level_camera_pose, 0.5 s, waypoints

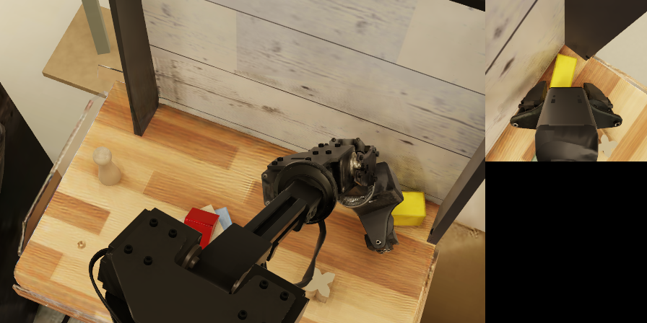R 136 743 274, 39 92 8, 22 -1 -98, 56. Camera 771, 0 91 41, 100 0 0
R534686318539592508522499402056

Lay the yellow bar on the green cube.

R534686319537593507521500402056
